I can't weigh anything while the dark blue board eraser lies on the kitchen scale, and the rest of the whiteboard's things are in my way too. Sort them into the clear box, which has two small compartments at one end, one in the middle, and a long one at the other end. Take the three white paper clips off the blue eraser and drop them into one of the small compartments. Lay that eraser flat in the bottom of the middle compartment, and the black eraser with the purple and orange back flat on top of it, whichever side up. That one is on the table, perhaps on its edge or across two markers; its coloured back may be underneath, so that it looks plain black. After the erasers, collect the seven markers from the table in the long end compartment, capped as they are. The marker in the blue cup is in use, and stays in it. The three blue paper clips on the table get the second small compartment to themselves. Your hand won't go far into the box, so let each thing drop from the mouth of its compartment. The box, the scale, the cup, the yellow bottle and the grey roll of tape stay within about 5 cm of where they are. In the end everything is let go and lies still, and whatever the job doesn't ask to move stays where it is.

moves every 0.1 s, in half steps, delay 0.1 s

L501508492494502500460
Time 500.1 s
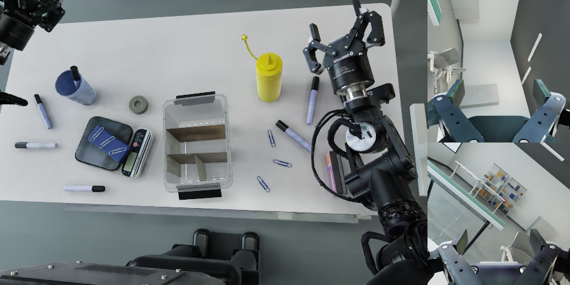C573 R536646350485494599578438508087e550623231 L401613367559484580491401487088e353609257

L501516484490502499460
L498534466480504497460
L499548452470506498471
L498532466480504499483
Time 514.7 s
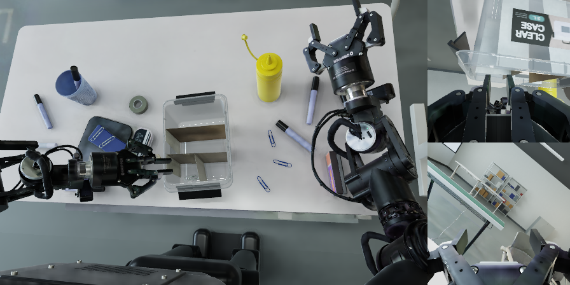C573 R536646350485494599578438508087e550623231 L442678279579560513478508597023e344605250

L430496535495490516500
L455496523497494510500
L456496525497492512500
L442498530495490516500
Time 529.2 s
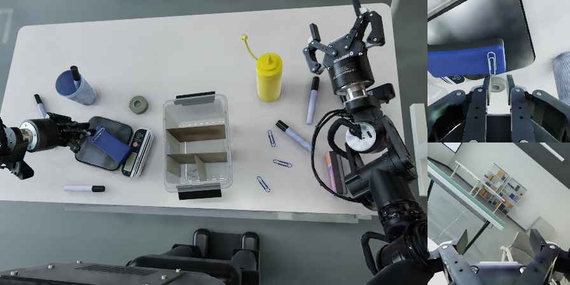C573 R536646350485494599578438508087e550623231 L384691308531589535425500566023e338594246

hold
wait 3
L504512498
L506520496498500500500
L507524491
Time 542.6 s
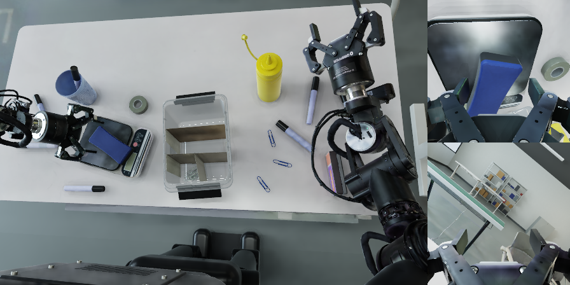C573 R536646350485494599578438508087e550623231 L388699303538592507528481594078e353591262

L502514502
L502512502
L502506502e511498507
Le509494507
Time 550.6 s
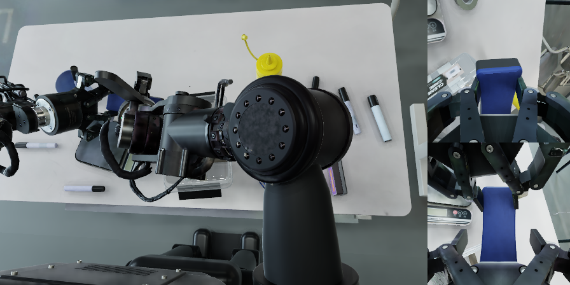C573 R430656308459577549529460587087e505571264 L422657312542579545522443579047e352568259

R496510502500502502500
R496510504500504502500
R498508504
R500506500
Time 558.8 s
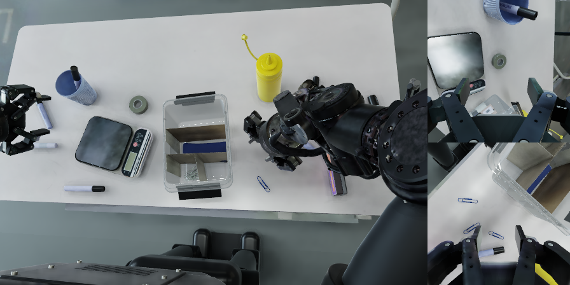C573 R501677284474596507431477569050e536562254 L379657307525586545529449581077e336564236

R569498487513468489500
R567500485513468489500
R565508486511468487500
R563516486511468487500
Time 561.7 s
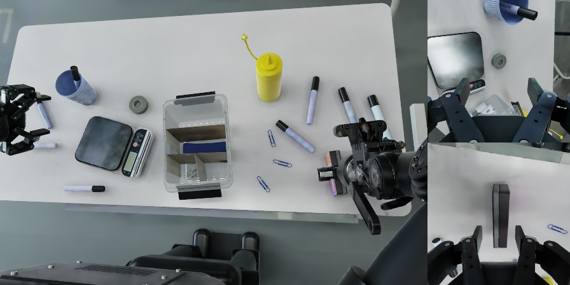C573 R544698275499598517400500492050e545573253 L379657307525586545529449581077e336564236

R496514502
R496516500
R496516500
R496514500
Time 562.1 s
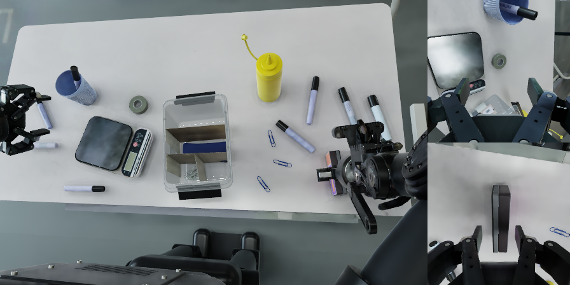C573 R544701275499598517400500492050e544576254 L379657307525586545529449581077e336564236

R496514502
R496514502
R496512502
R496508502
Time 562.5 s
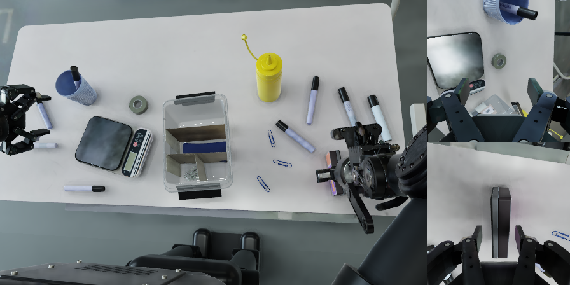C573 R544704275499598517400500492050e544578254 L379657307525586545529449581077e336564236

R498502502
R498500502500500500460
R498500502500500500460
R498500502500500500461
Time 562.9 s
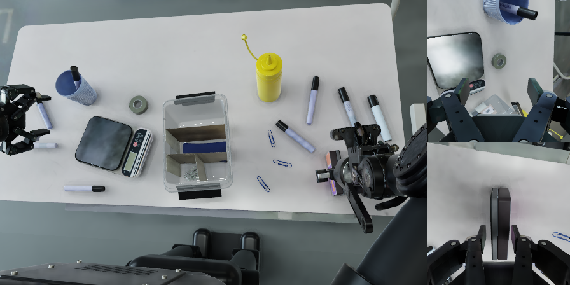C573 R544704275499599517400500492024e544579254 L379657307525586545529449581077e336564236

R498500502500500500477
R498500500500500500478
R498500500500500500479
R498500500500500500479
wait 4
R502492502500500496490
R504486504501500490490
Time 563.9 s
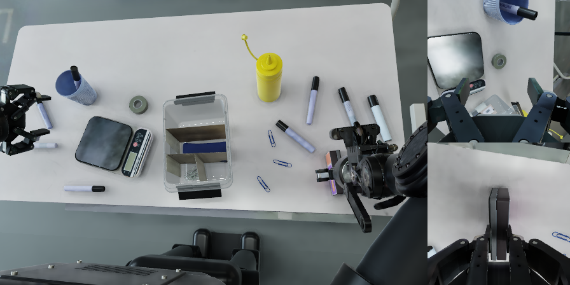C573 R543704275500599517400501492022e543578255 L379657307525586545529449581077e336564236

R511474507503500480490
R513466507502498472490
R513466509504498466490
R513472511504498464490
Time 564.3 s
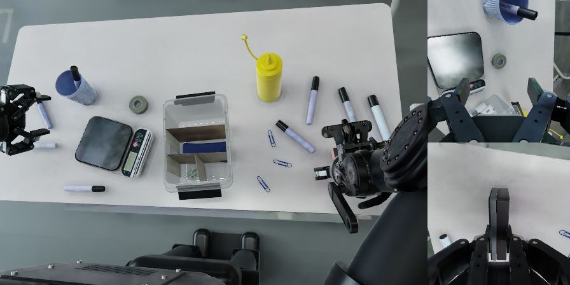C573 R546698276519596519402520492022e537575258 L379657307525586545529449581077e336564236

R511486509504498464490
R509496513504498464490
R509512507502498464490
R509522509502498464490
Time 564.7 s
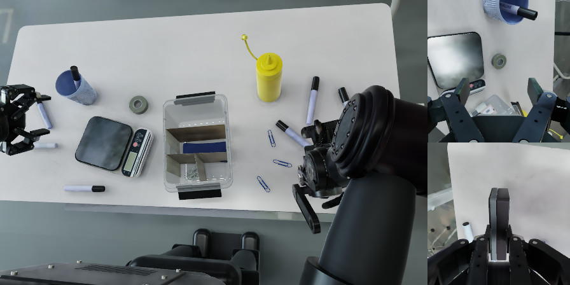C573 R550696279544587521411546493022e526578262 L379657307525586545529449581077e336564236

R502520504501498480490e431542519
R500518502501498488490e439532512
R511512507501498484490
R506516506501498484490
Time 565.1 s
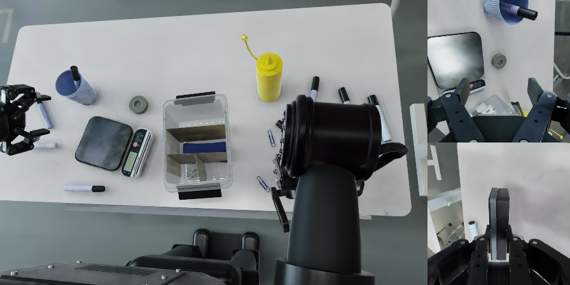C573 R550700280555581522418557494022e515586265 L379657307525586545529449581077e336564236

R508516501501498486490
R506512500501500490490
R506512502501500490490e468528498
R506514504499500488490e464530496
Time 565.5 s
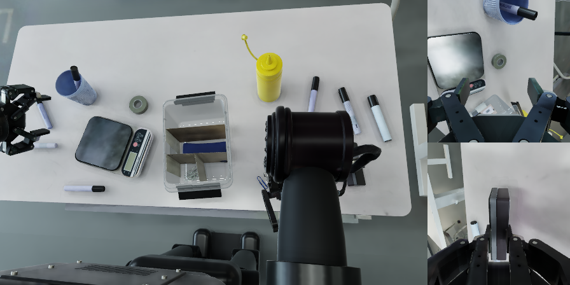C573 R552702280562576522423564494022e511592265 L379657307525586545529449581077e336564236

R502510504499498492490
R502504502
R504500500
R504500502
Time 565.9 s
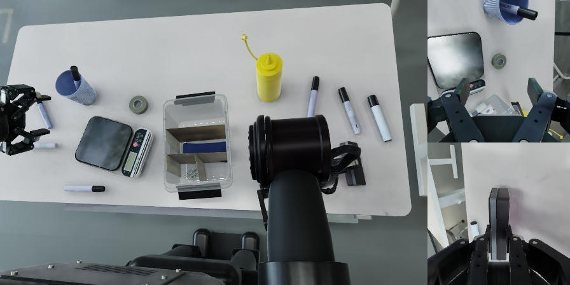C573 R551704280564574523425566494022e507595265 L379657307525586545529449581077e336564236

R504500500
R504500500
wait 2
R502500502500500500520
R502500502500500500520
R500500500500500500517
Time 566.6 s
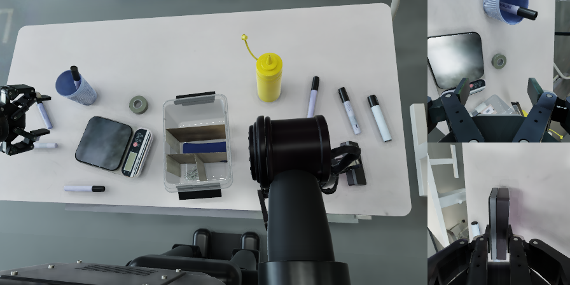C573 R552704280564573523426567494036e507595265 L379657307525586545529449581077e336564236

R500500498500500500505
hold
hold
hold
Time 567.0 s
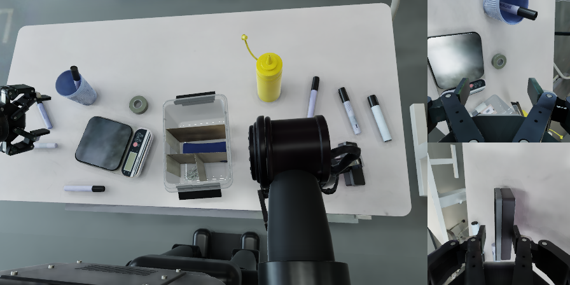C573 R552704280564573523426567494040e507595265 L379657307525586545529449581077e336564236

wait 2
R494494498
R488486497
R474472496
R466464494
R470470496
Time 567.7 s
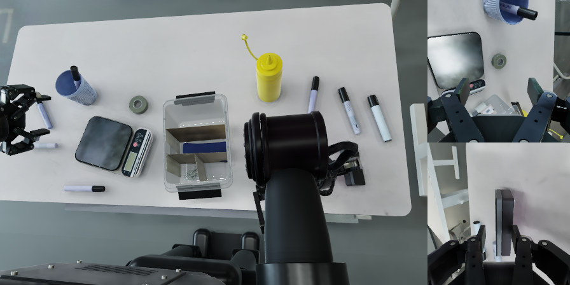C573 R548699278564573522426567494040e505592265 L379657307525586545529449581077e336564236

R478478499
R488488501
R492494503
R496498502
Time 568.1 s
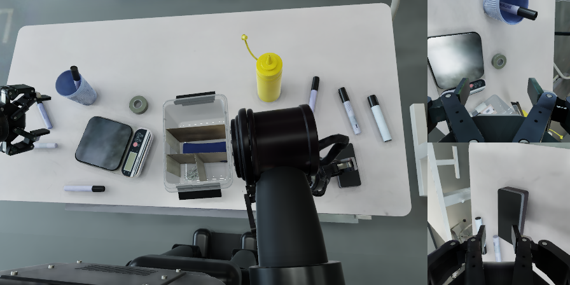C573 R546697278564573523426567494040e503588265 L379657307525586545529449581077e336564236

R496500502
R496500502
R498500502
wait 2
R498494502
R500488502500500504500
R504490502501498514500
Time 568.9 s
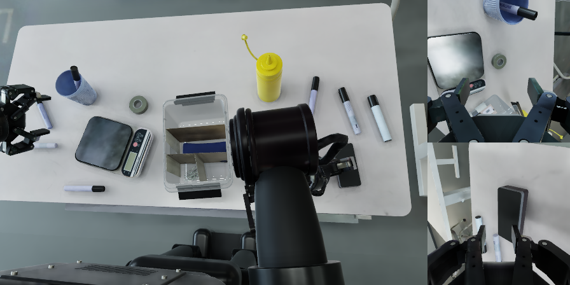C573 R545696278563574523425566493040e504586265 L379657307525586545529449581077e336564236

R506492504503498522500
R514498503506500528533
R516506503506498532533
R520508501504498534523
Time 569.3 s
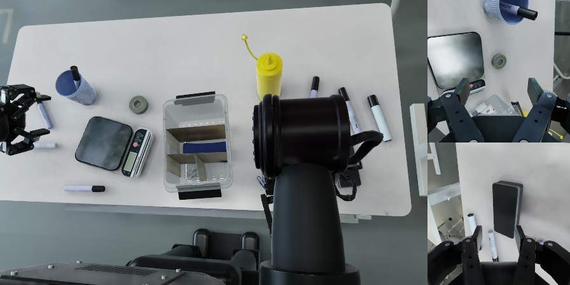C573 R546696279546584528414550493067e513580265 L379657307525586545529449581077e336564236

R518510501504500536506
R518508501504500536500
R518510501504500536500
R522512501504500534500
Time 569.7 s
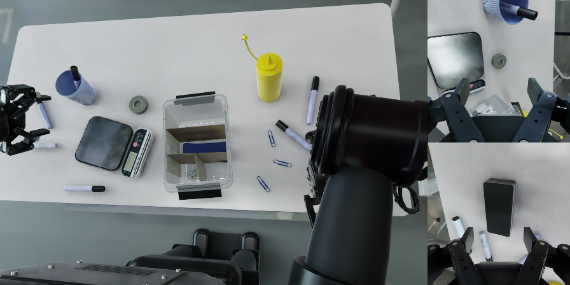C573 R547698280521593531404525492073e527577262 L379657307525586545529449581077e336564236

R522512499504500534500
R518508497501502520500
R518508495501502512500
R508512497501500516500
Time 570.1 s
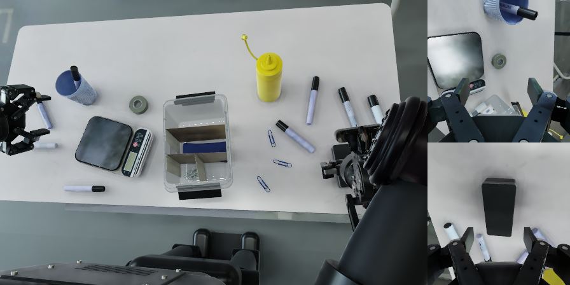C573 R549700281505594533401508491073e538578258 L379657307525586545529449581077e336564236

R510514495501500516500
R508514495501500510500
R506514496500500506500
R504508496
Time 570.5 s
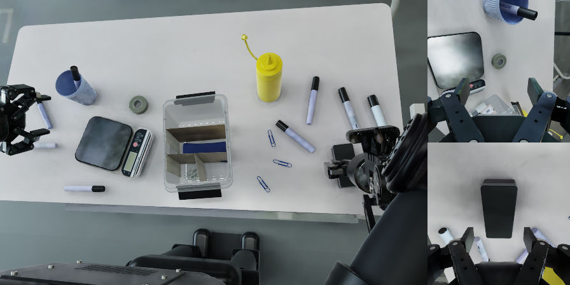C573 R550702281497594535400500491073e542580256 L379657307525586545529449581077e336564236

R502504496
R500502496
R502502496
R502502496
R502502496
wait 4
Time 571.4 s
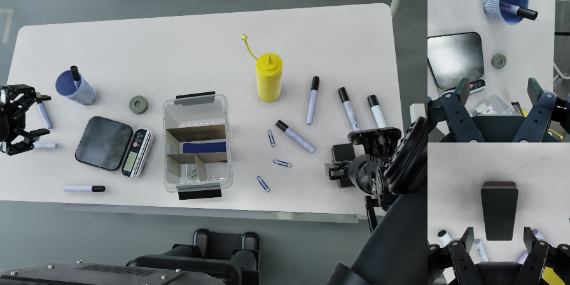C573 R550703281497594534400500491073e542581256 L379657307525586545529449581077e336564236

R500506500
R500512500
R498512500
R496512500
R496514502
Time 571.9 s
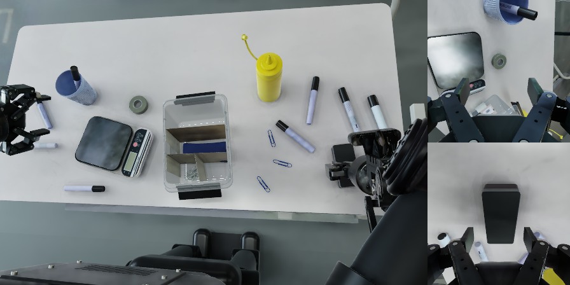C573 R551705281497594534400500491073e542583256 L379657307525586545529449581077e336564236

R496516502
R496516500
R496516500
R496516502
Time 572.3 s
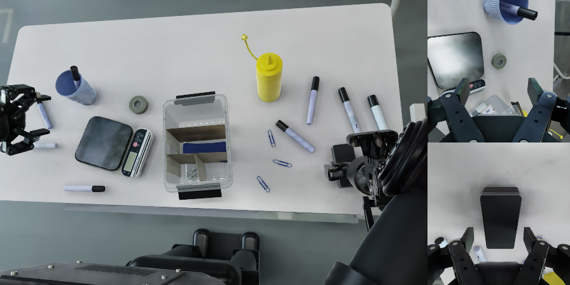C573 R551708281497594534400500491073e542586256 L379657307525586545529449581077e336564236

R496514502
R496516500
R496514500
R496508500
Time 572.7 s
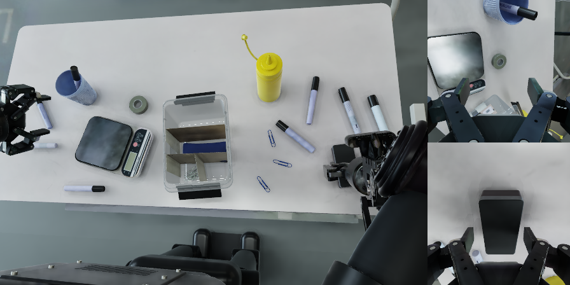C573 R550710281497594534400500491073e542588256 L379657307525586545529449581077e336564236

R496502500
R496500500500500500460
R496500500500500500460
R498500502500500500463
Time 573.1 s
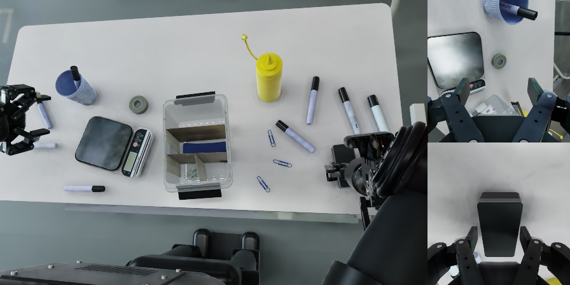C573 R550711281497594534400500491047e542589256 L379657307525586545529449581077e336564236

R500500502500500500479
R498500502500500500480
R498500500500500500481
R498500500500500500481
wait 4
R500488500
R500474500
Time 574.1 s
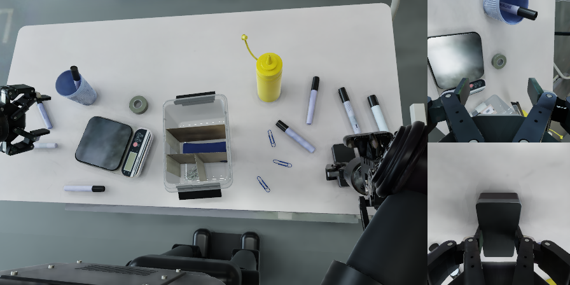C573 R549710281496594534400499491045e542587256 L379657307525586545529449581077e336564236

R506448502
R508428501
R508416505
R506414506
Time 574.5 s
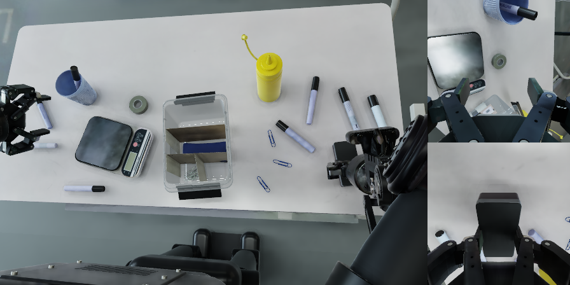C573 R549698281496594533400499491045e542576255 L379657307525586545529449581077e336564236

R506412506
R506412506
R504414506
R502416506
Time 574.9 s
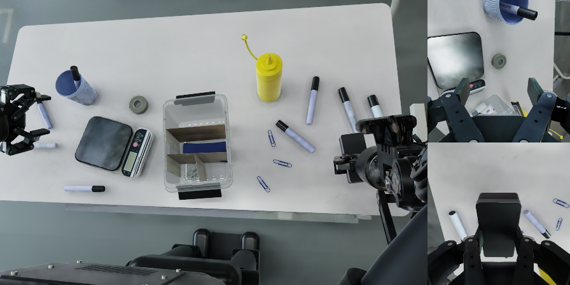C573 R549682281497594533400500491045e541561251 L379657307525586545529449581077e336564236

R502436506
R504456506
R504478502
R504492500
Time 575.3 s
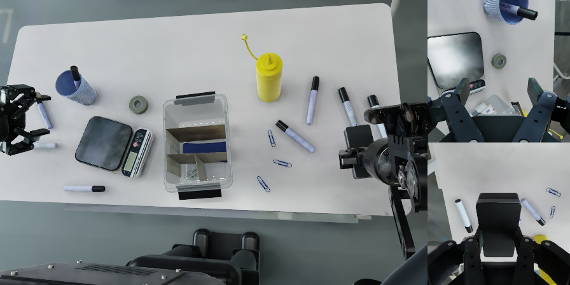C573 R550672281497594534400500491045e540552246 L379657307525586545529449581077e336564236

hold
R504500498
hold
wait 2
R490500507500494500490e498500502
